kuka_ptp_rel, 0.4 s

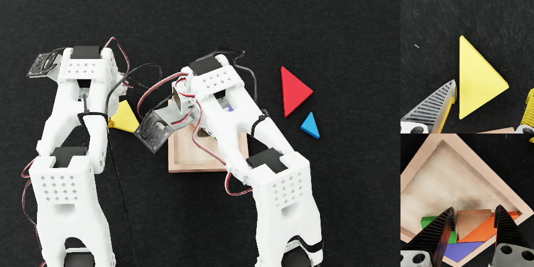R joints -25 36 -26 77 24, 244 -5 30, 4 3 -100, 70 71 5, 30. L joints -6 35 -25 81 -16, 263 115 27, 1 1 -100, 95 -31 1, 56. Camera -17 5 540, 43 -4 -90, -2 -100 3

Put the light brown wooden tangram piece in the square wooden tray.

R: PTP_REL {A1 1.16, A2 1.98, A3 -1.55, A4 -0.25, A5 1.91}
R: GRIP(27.7)
L: GRIP(56.8)
